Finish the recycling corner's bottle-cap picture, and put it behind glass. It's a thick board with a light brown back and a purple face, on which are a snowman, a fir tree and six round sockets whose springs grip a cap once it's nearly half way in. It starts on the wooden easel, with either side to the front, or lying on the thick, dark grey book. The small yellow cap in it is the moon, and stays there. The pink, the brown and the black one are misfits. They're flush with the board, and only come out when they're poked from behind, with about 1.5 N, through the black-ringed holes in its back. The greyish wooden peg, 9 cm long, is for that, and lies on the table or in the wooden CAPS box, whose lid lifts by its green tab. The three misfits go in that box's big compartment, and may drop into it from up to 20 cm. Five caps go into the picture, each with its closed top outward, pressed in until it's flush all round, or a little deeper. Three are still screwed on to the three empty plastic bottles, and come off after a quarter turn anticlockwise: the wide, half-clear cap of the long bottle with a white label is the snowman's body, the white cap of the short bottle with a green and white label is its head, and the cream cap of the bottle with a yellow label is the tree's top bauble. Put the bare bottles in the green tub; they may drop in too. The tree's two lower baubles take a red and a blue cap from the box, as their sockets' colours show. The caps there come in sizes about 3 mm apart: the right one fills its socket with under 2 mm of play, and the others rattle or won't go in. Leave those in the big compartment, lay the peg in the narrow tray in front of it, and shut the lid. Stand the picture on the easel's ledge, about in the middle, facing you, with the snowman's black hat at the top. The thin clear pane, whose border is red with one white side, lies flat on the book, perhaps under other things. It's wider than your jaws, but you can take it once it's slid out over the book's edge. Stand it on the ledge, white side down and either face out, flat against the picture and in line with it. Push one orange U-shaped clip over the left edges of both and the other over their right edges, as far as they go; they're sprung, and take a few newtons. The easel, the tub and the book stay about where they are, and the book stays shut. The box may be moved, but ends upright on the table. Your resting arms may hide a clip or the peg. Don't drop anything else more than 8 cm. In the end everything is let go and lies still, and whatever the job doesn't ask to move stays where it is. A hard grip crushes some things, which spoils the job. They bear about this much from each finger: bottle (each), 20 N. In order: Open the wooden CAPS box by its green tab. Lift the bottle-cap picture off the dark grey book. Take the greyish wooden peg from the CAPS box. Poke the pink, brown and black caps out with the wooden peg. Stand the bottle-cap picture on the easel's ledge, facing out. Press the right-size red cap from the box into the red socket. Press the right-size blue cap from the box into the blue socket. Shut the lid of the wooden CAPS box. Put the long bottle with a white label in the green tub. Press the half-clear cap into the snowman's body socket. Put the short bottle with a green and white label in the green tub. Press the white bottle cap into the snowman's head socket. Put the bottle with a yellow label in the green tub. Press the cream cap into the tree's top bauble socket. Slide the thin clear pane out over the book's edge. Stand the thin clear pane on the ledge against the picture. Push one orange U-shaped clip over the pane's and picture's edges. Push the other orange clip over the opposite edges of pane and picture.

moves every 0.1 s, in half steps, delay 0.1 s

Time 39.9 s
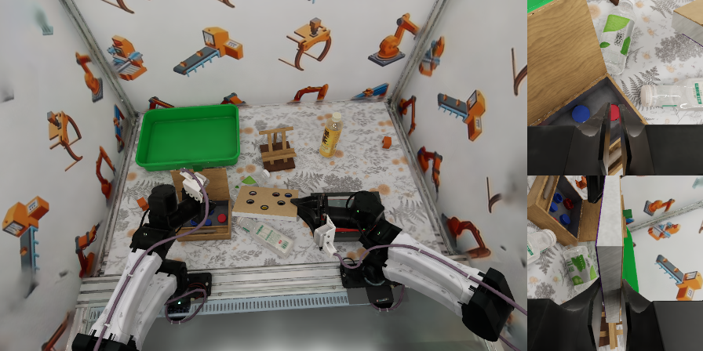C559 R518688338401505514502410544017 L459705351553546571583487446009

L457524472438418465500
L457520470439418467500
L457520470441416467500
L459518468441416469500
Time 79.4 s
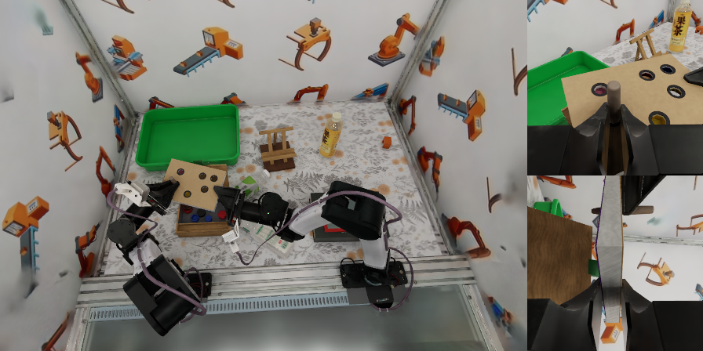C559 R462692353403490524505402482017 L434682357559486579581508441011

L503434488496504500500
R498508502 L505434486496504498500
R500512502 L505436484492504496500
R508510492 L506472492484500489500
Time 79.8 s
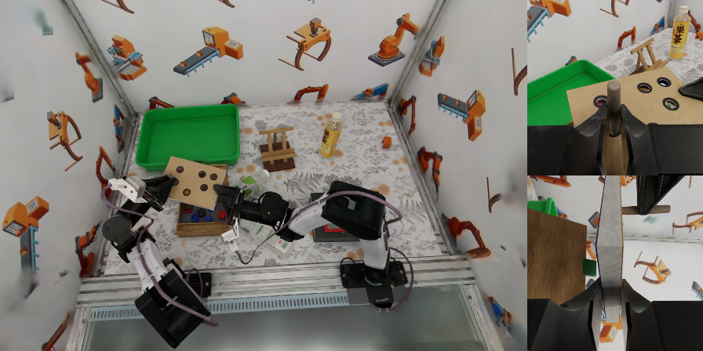C559 R461690353404488525507402481017 L434673357559485579581511442011

R517520485498500494490 L510502500477498485500
R537530472496502492490 L522518503480492489500
R554536460494504492490 L534528508482486491500
R554532452496502494490 L542508502494490500500
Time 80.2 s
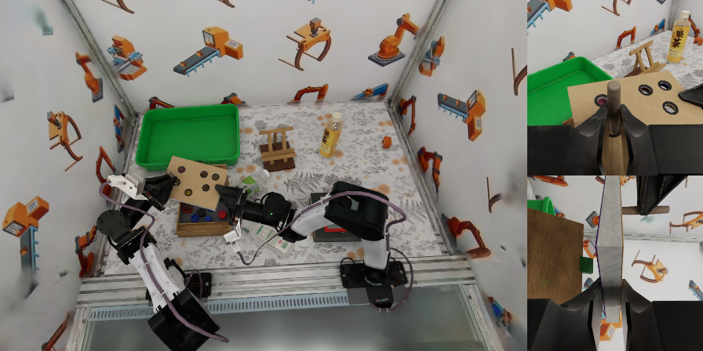C559 R464690352404488526507402481017 L437673356557487581582503443011

R544526454 L536486498502490504500
R532524453498494496490 L528470495510494508500
R524524455498492494490 L524462495512496509500
R516520455498490494490 L516456495516496509500
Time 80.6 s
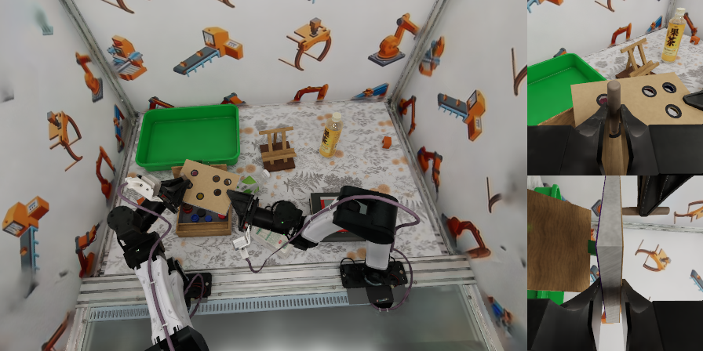C559 R472692349406490531505402482017 L445676356556489582583502444011

R510518456498488496490 L514450491518498511500
R506520456498486496490 L513450489518500511500
R504522454500484494490 L515450487520502511500
R504522454500484494490 L517448485520504511500
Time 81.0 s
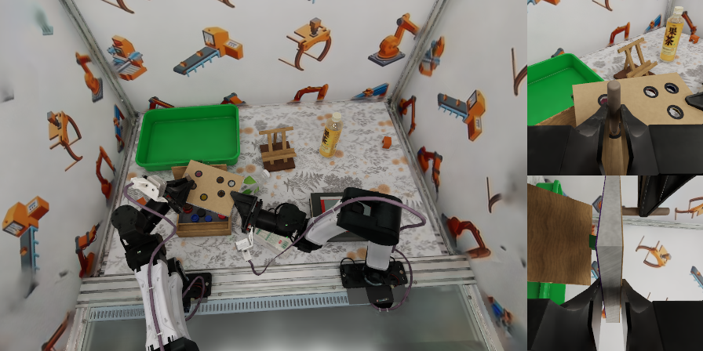C559 R474692348406490533504402482017 L447676356556489582583503444011

R504522452500484494490 L519448485522506511500
R502524452498484494490 L521446483522508511500
R500524454498482492490 L519446485522506509500
R496524454498482492490 L513446485520504509500
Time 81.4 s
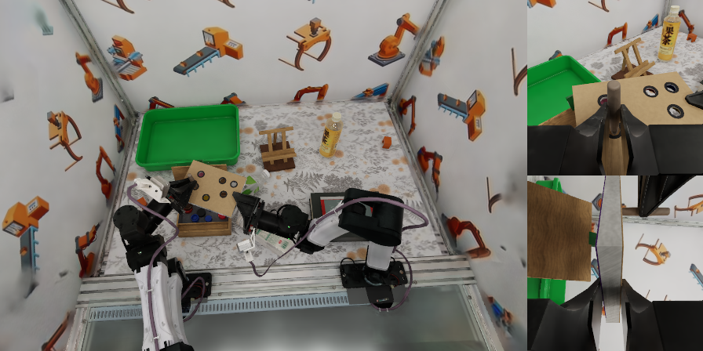C559 R476692348407489534505402482017 L449676355558489581582505442011

R494526456498480492490 L511448484518504507500
R492526456498480492490 L509450486518504507500
R492526456498480492490 L509450486518504507500
R492526456498480492490 L509450486518504507500
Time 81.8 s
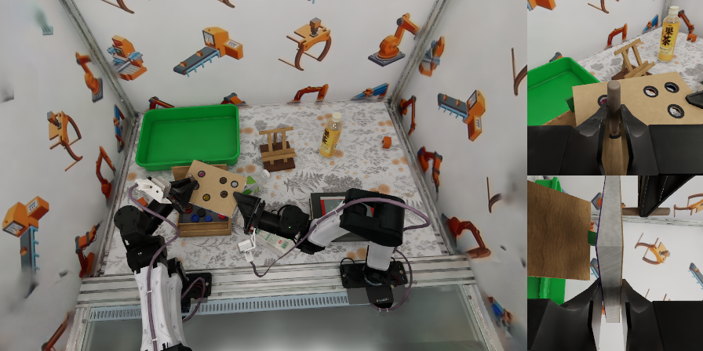C559 R476692348407489534505402482017 L449675355558489581581506442011

R492528458498482492490 L507452488518504507500
R488532461498482490490 L504460492516502507500
R486538465499482486490 L500472496512500505500
R485542469497484486490 L498478498510498502500
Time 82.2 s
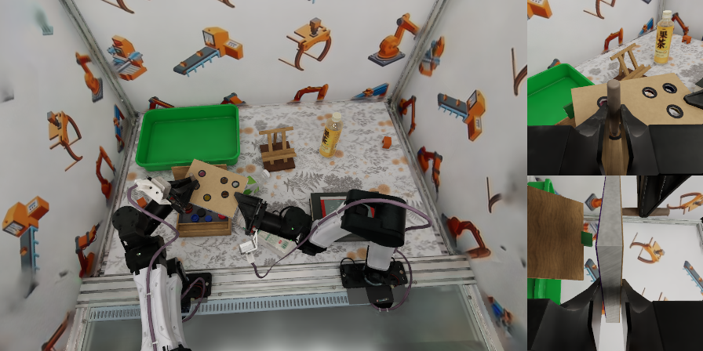C559 R477690346407485533509402481017 L451672353560487579580509440011

R485542471497484484490 L496480500510498502500
R485540475497486486490 L496482502508498502500
R487538479497486486490 L496482502508496502500
R487538481497488486490 L496482502508498502500
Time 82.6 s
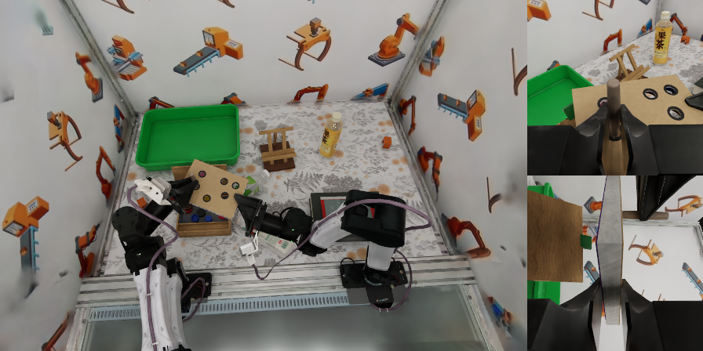C559 R477690345406485532509402481017 L451671353561487578579510440011

R487540481497488486490 L496484502508496502500
R489540483497490484490 L496488502506496502500
R489542485497490484490 L496488502506498502500
R489542485497490484490 L494490504506496502500
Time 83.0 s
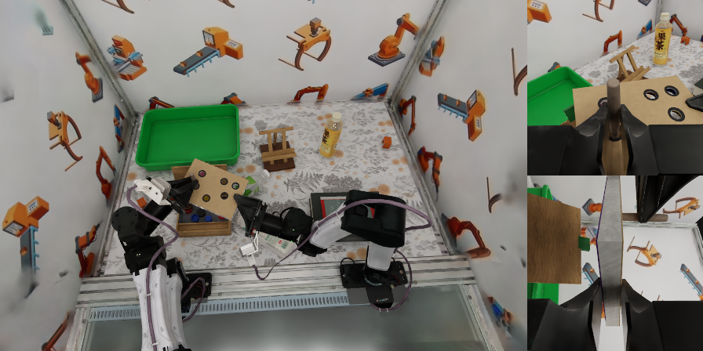C559 R477689344406484530510403480017 L451671353561486578579510440011

R489542487495490484490 L496492504506498500500
R489544487495492484490 L496494504
R490546490495492484490 L496496504
R488550489493492482490 L496500504
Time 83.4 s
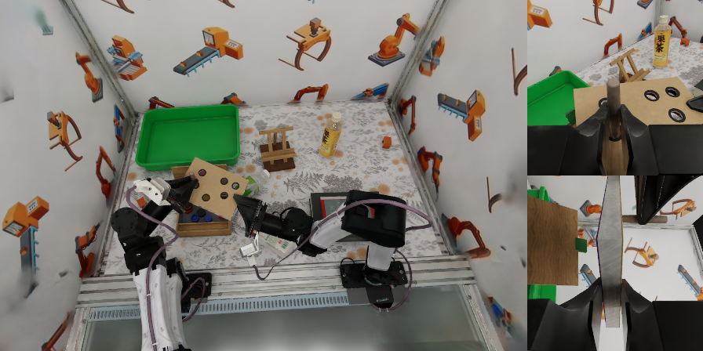C559 R477688344406483529511403479017 L452669353562485577579513439011

R488552491493492482490 L494504506
R490552492493494482490 L494506506
R490552494493494482490 L494506506
R490554494493494482490 L494508504
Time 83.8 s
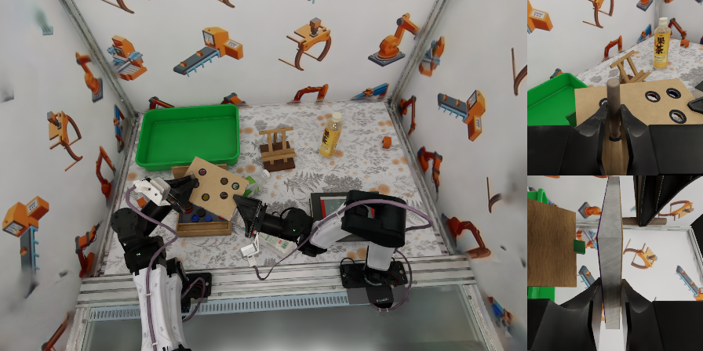C559 R477688343406482528512403479017 L452668353562484577578513439011

R490554496493494480490 L496508504
R492554496493496480490 L496508504
R500500500500500500490 L500500500500500500500
hold
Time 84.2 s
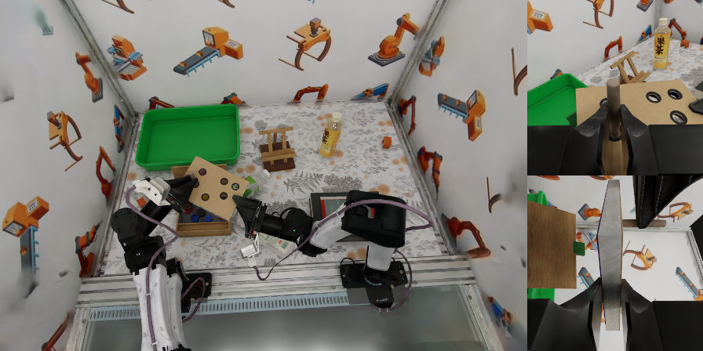C559 R476688343405482527512403479017 L452668353562483577578514439011

hold
R500506502 L500504500
R500506502 L500508500
R500506504 L500508500
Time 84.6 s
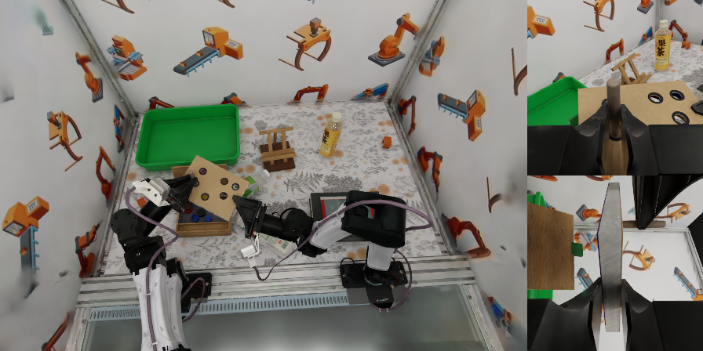C559 R476687342406481527513403478017 L452667352562482576578516440011

R500506504 L500508500
R500506504 L500508500
R500506504 L500508500
R500506504 L500502498494500498500
R500506504 L500496494492500498500
R502506506 L502486492494500498500
R502502506 L504476490
R502504506 L506470490
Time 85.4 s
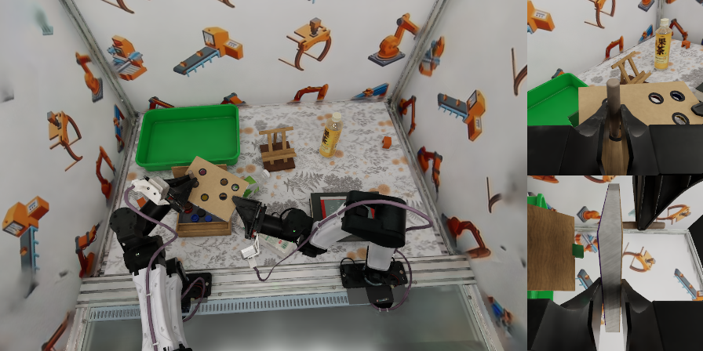C559 R476687342405482526513403478017 L451667352561484577579513440011

R502506506 L507464488
R502510508 L507462488
R502514508498504496490 L509458488
R500518510496504494490 L509456488506502502500
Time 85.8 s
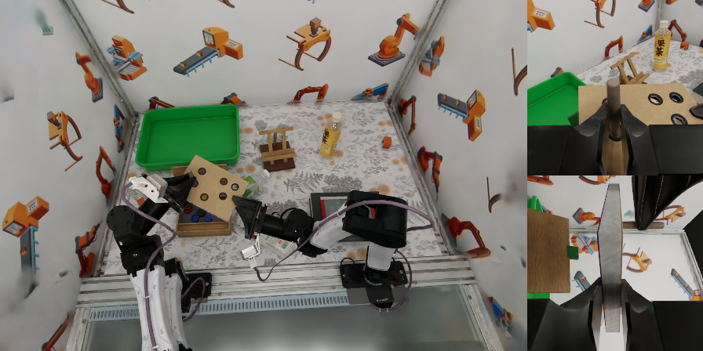C559 R476685341405479525515404477017 L451665352561485578579510440011

R499520512496504494490 L511450486510504504500
R499522512496504492490 L511454488512504505500
R503504512498506500490 L517474487506508504500
R511438527507514524490 L520524493488514497500
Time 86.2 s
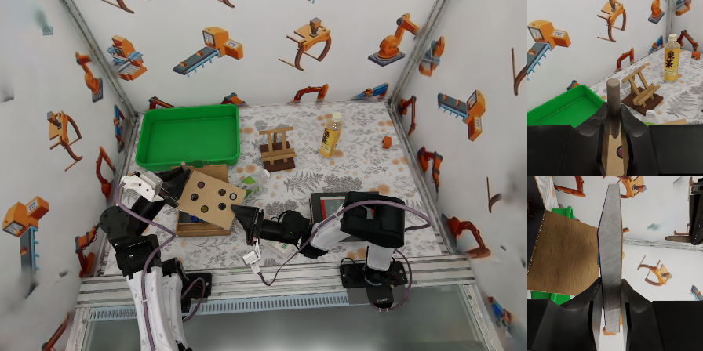C559 R475698339402497521499402483017 L450654351556479580582519447011

R513406529510514537490 L522544495480516495500
R513406527510514537490 L524544493480518495500
R511406521510512537490 L526546491480520497500
R509410518510510535490 L526544491480520497500
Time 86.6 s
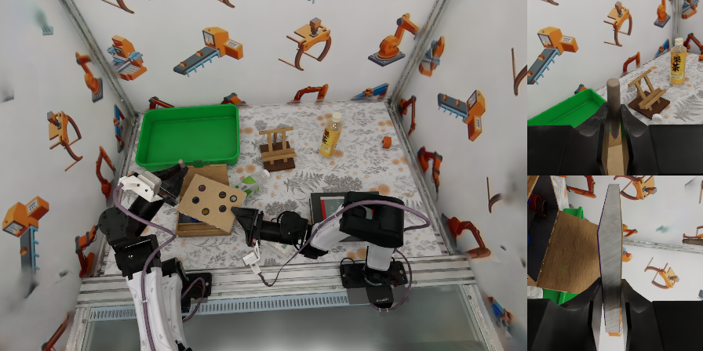C559 R475699339403499522498401483017 L449652351555477580583520449011

R509420512509506530490 L524544493480518497500
R510434506509504526490 L518542495480514495500
R508448500507500520490 L512536499484510495500
R506458496505500516490 L506524500488506497500
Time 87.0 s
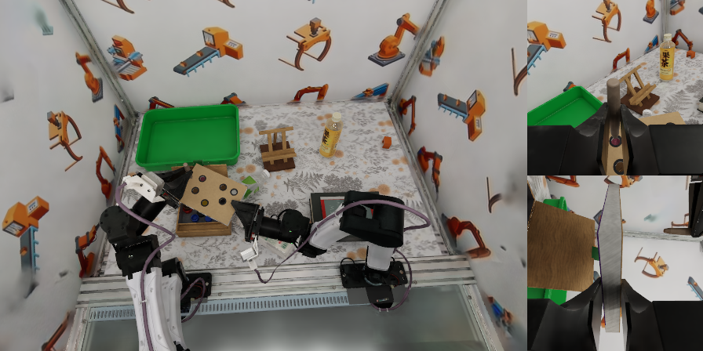C559 R475693342404490526505402481017 L452656350560481578580517443011

R504470496504498510490 L502510500494504498500
R502480496502498506490
R502488496 L498496500
L498496500
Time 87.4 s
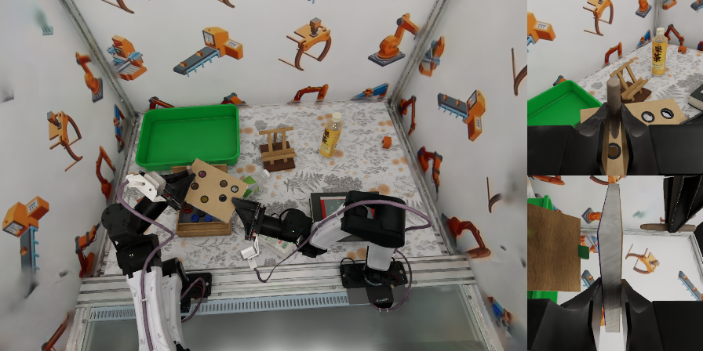C559 R476689341405484526511403479017 L453658350562484577578514439011

R498504498 L498494500
R498506498 L498494502
R498506500 L498494502
R498506500 L498494502
R500506500 L498494500
R498506500 L498494500
R498506500 L498494500
R498506500 L498494500
R498506500 L498494500
R494522496492502496490 L498494500
R490536492482502491490 L498494500
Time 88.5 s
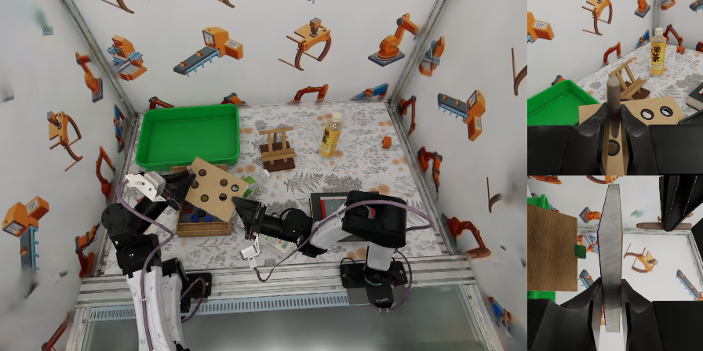C559 R476688342405483526512403479017 L453658350562484576578513439011

R485550487476502489490 L498494500
R481562483471504487490 L498496500
R479564481471504487490 L495518516492498502500
R479570485473506485490 L493540532482500501500
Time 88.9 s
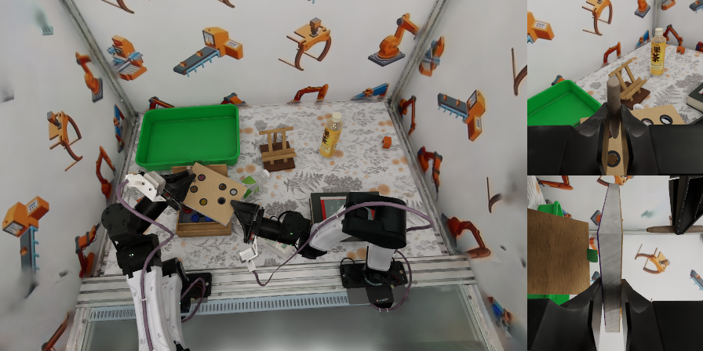C559 R474691339404488527510401488017 L453658350562484576578513439011

R480572489477506485490 L492560544474500501500
R484570491481506485490 L492568542474502503500
R488564491483504485490 L499566532476504503500
R490552492487504487490 L501560522480504505500
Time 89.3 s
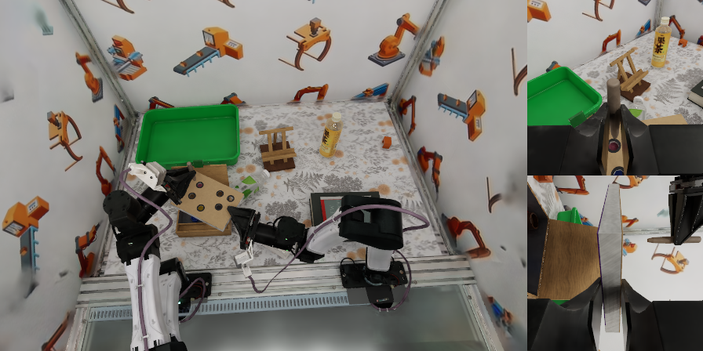C559 R472696337404493528507400498017 L451665357562491578579505439011

R490544496490504490490 L505548512486504503500
R492540496494504490490 L506546504490504504500
R494538498496504490490 L506546500492504504500
R496538498496502490490 L504548500492504504500
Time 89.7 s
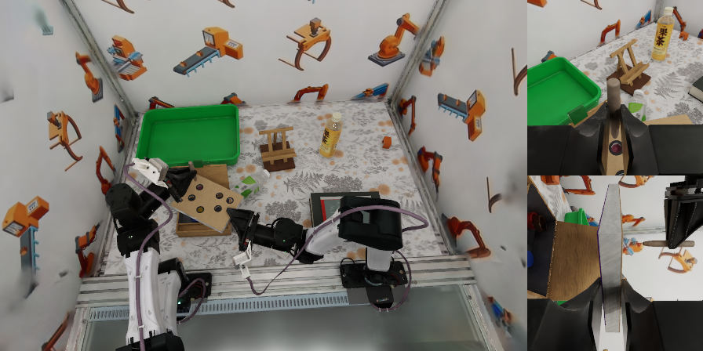C559 R471697337404495529506400502017 L450669359562496578578502438011

R496538496496502490490 L504542500494504504500
R496536496496502492490 L504536500496504504500
R496530496498502492490 L506532498498504504500
R498518498 L506530498500504504500
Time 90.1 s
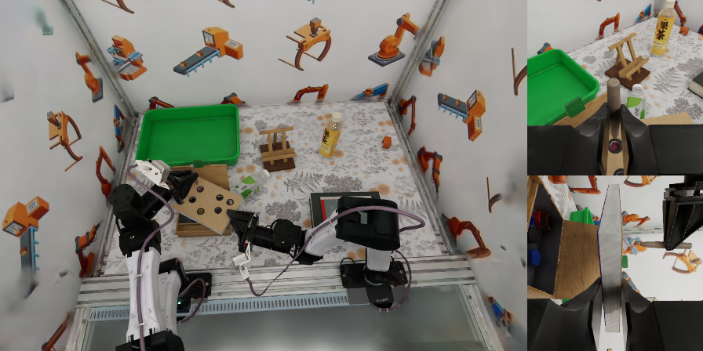C559 R471700336405498530503400503017 L450673359562498578578499438011

R500506502 L506528498502504506500
L504524498502504506500
L504516498504504506500
L504512498504504506500
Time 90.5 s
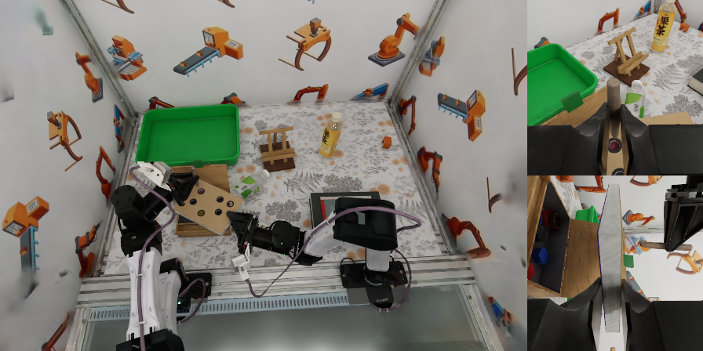C559 R471702336405500530501400503017 L450676360562499578578498438011

L506512496504504504500
L506512496504504504500
L506512496504504504500
L506508496504504504500
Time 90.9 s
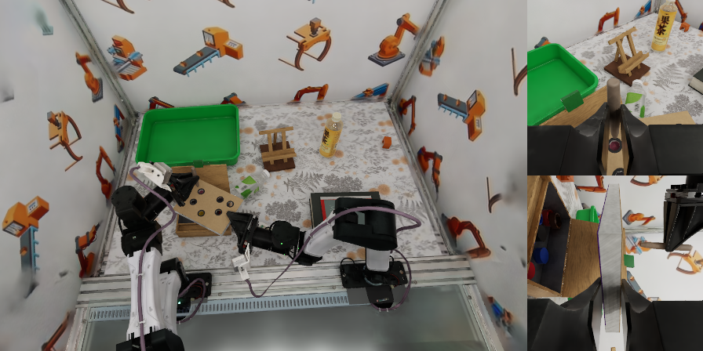C559 R471702336405500530501400503017 L450677360562499579578498438011

L506504496504504504500
L504502496
L504500496
L504500496
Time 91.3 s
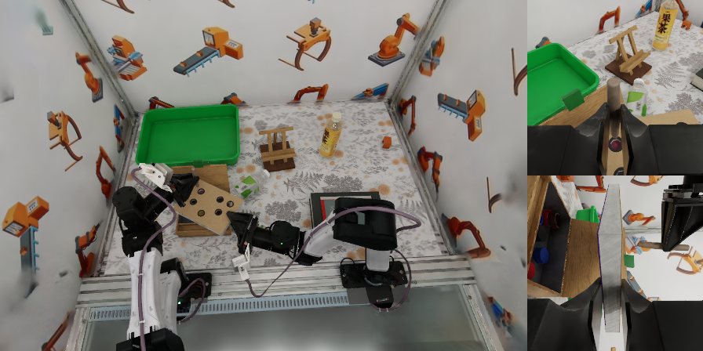C559 R471702336405500530501400503017 L450678360562499579579500438011

L504500498
L504500498
L504500498
hold
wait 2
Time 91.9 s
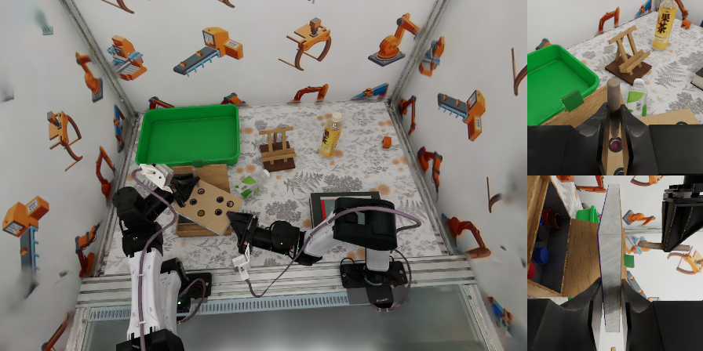C559 R471702336405500530501400503017 L450677360562499578578501438011

hold
L500508500502500500500
L498512498
L496520498504500500500
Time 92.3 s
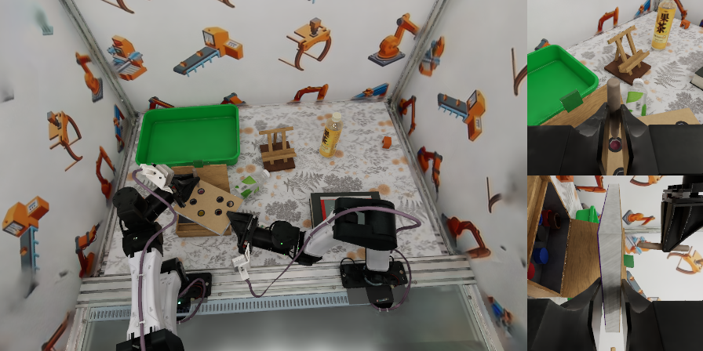C559 R471702336405500530501400503017 L450678359563499578578501437011

L494518498
L494520498
L492518500
L490514500
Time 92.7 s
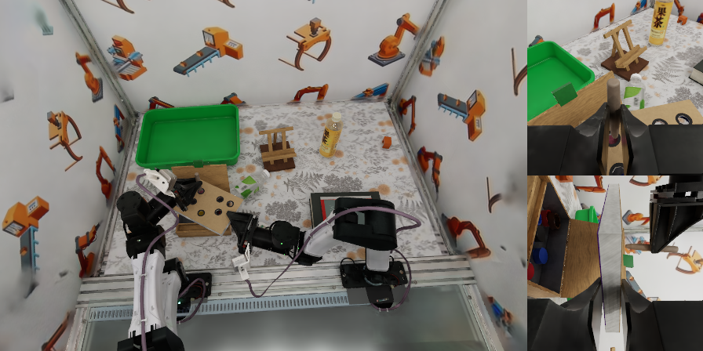C559 R471702336405500530501400503017 L451683359565499576576502435011

L490508502
L492506502
L492508502
R500498500 L492512502
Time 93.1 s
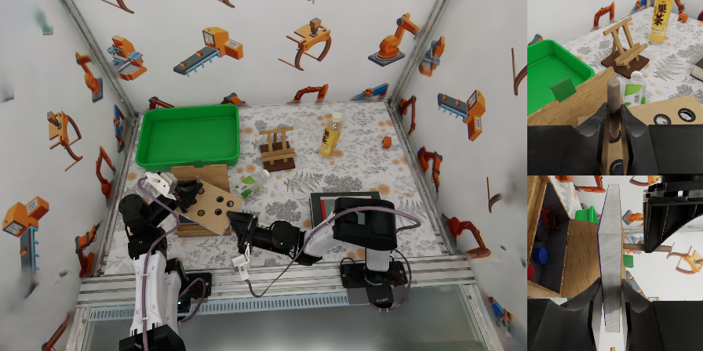C559 R471702336405500530501400503017 L451685359565498576576503435011

R500494500500498502490 L492516502
R500488500500498504490 L492520500498496496500
R500484500500500506490 L492524500494496496500
R498478498502500508490 L492526500492496496500
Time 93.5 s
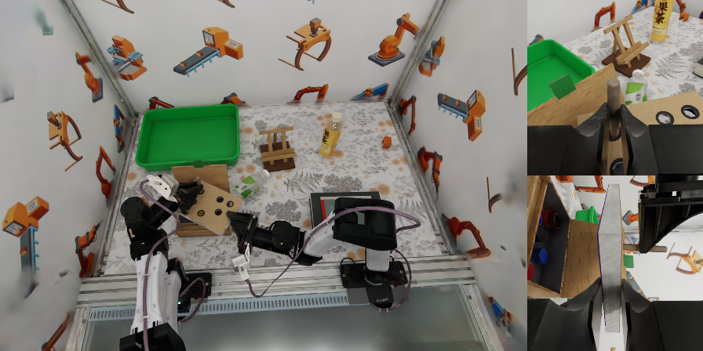C559 R471702336405500530501400503017 L451688359565497576576504436011

R500476500502500508490 L494524500492496496500
R500474502502500508490 L494522500492496496500
R500474502502500510490 L494524500490496494500
R500472500502500510490 L494526500490496494500
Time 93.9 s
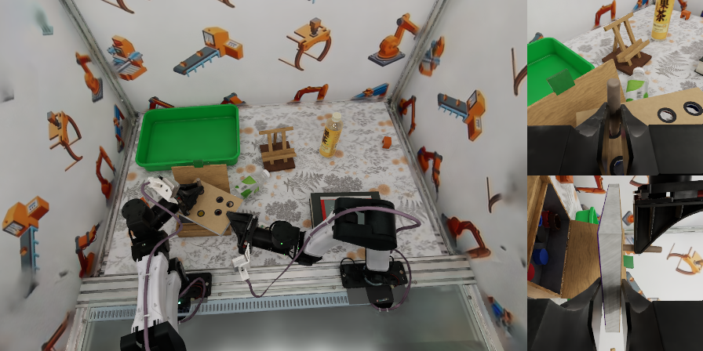C559 R471702336405500530501400503017 L451689359564497577577504436011

R500474500502500510490 L494528500490496494500
R500474500502500508490 L494528500490496494500
R500478500502500508490 L494524500490498494500
R500482500502500506490 L494518500490498494500
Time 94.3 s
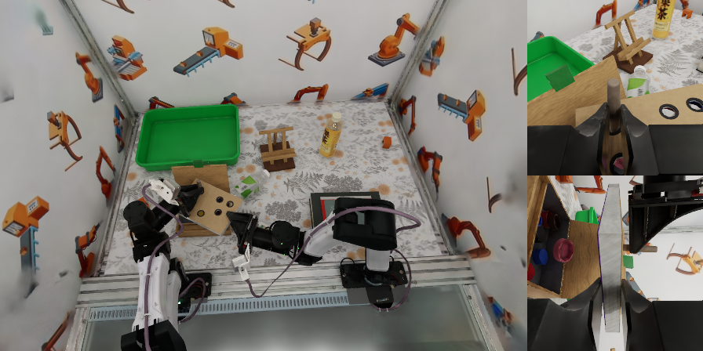C559 R471702336405499530502400503017 L450691358564497577577505436011

R500484500 L496514500490498494500
R500488500 L496512500490498494500
R500490500 L496512500490498494500
R500490500 L496512500490498494500
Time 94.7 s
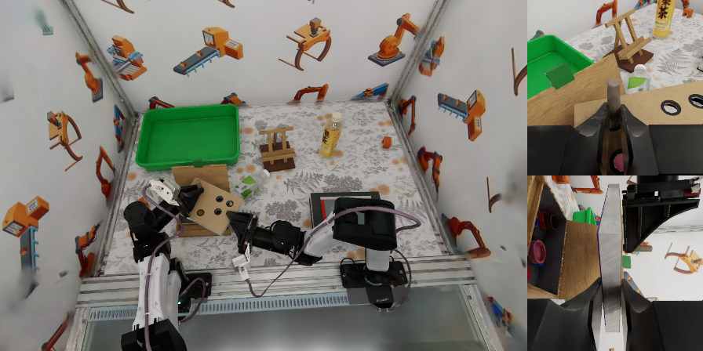C559 R471701336405498530503400503017 L450692358564497577577505436011

R500492500 L496512500490498496500
R500492500 L498510500492498496500
R500494500 L498510500494498498500
R500494500 L498510500494500498500
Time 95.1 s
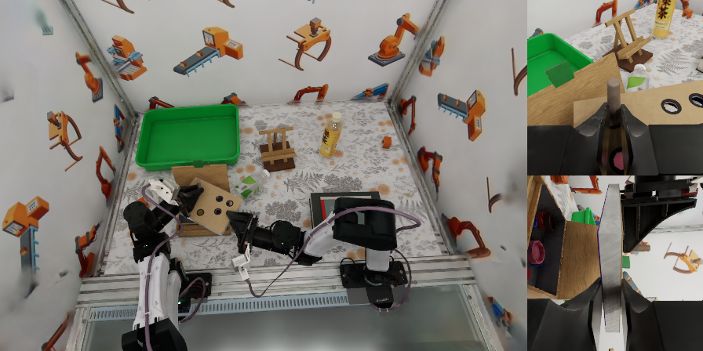C559 R471701336405498530504400503017 L450692358564497577577503437011

R500494500 L498510500494500498500
R500494500 L498508500
R500492500 L500506500
R500492500
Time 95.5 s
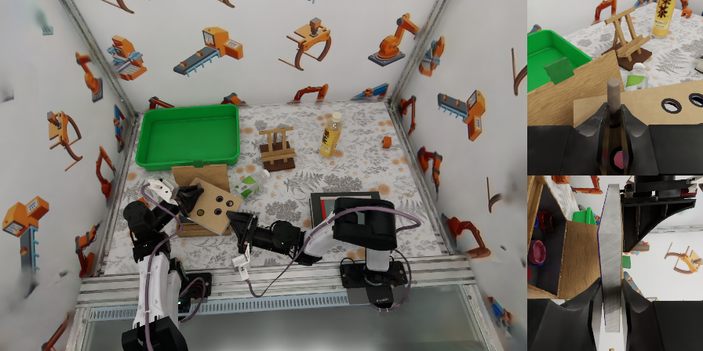C559 R471701336405498530503400503017 L450693359564498577577501436011

R500492500
R500492500
R500492500 L498496500500498500500
R500492500 L498488502
R500492500 L500476502
R500490500 L502462502498498500500
R500490500 L502438502
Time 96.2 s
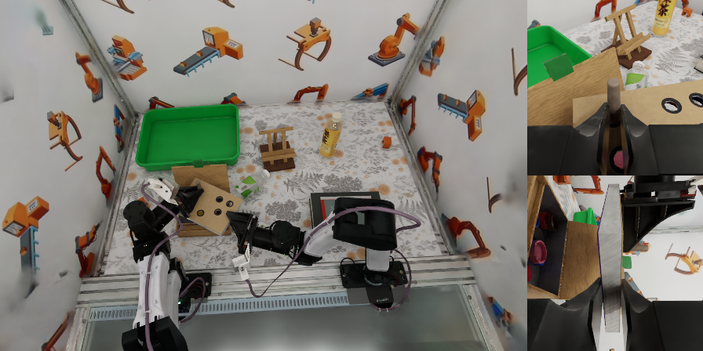C559 R471701336405498530503400503017 L450694358563500578578498437011

R500492500 L502420502
L504410502510500502500
R502510500 L506408502514500505500
R502520500498500492490 L506426502516500505500
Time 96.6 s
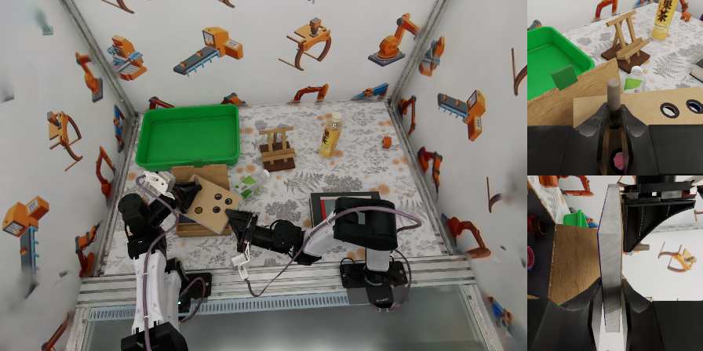C559 R470697336405493529508400502017 L449687359562501578578495438011

R502524500498500490490 L504442502514500505500
R502524500498500490490 L502456500512500505500
R502524500498500490490 L502458500514500505500
R502522500498500492490 L504456500514500505500
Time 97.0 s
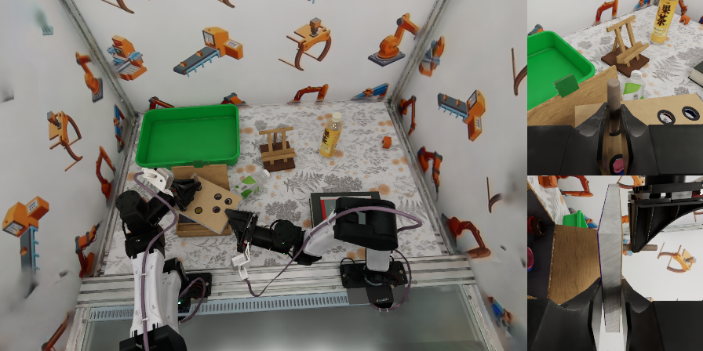C559 R470697336405493529508400502017 L450684359562502578578495438011

R502520500498500492490 L504454500516502505500
R502518500498500494490 L504458500514502505500
R502512500 L502472500512500503500
R504504500 L502484500508500502500
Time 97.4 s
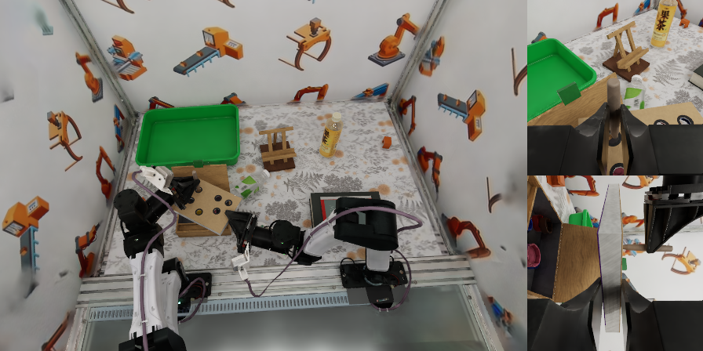C559 R470699336404497529504400503017 L450680359562500578578498438011

R504502500 L500492502
L498494504
L498494504
L498496502
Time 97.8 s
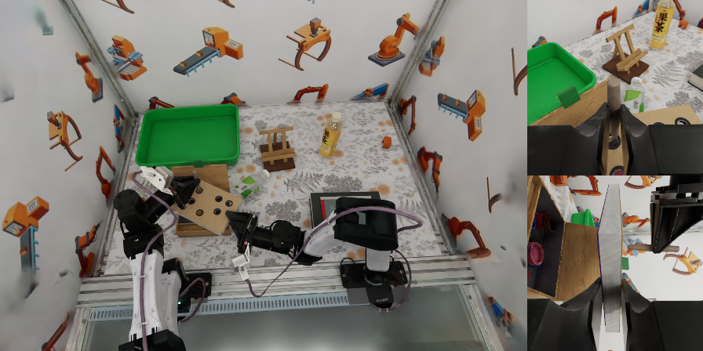C559 R471700336404498529503400503017 L450679359563499578578500437011

hold
hold
hold
R500496500
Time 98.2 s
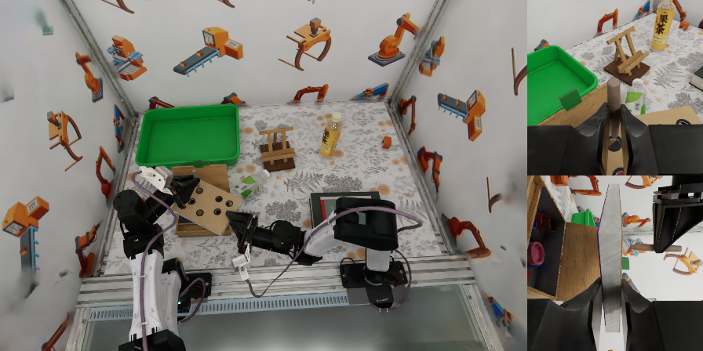C559 R471700336404498529503400503017 L450678359563498578578501437011

hold
R500496500
hold
hold
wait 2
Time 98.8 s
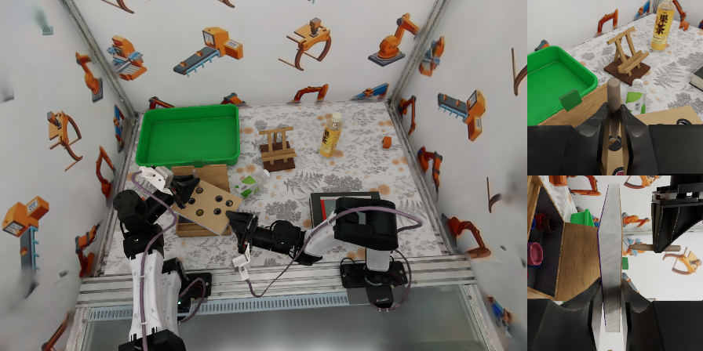C559 R471700336404497529504400503017 L450678359563498578578501437011

hold
hold
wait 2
R530500499 L480482501
R560498499 L460462500
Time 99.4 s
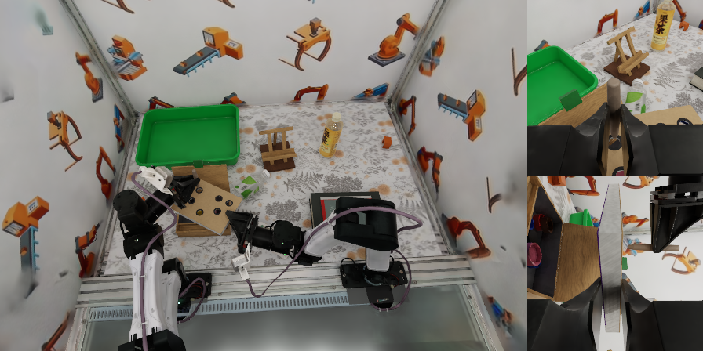C559 R471700336404497529504400503017 L450678359563498578578501437011

R588486492490488504490 L464462500
R595460484481478511490 L488472493498506500500
R581454482461472514490 L511494488496512498500
R561468477446466508490 L510500490494510498500
